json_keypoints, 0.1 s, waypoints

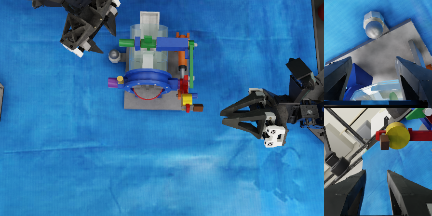R -45 -152 163, -3 100 1, 73 3 -68, 19. L 145 118 100, -10 -26 -96, 84 -54 6, 43. Camera -168 -2 809, 21 -2 -98, 1 -100 2
{"right": {"points": [-41.8, -272.4, 162.3, -59.7, -153.0, 176.7, -31.3, -151.9, 150.1]}, "left": {"points": [157.5, 149.1, 215.3, 171.2, 100.8, 101.9, 118.8, 134.9, 98.4]}}

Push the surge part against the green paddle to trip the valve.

{"right": {"points": [-41.4, -272.1, 162.2, -59.4, -152.8, 176.3, -31.7, -151.6, 150.0]}, "left": {"points": [161.8, 146.5, 205.7, 174.1, 101.5, 90.7, 119.9, 134.3, 89.6]}}
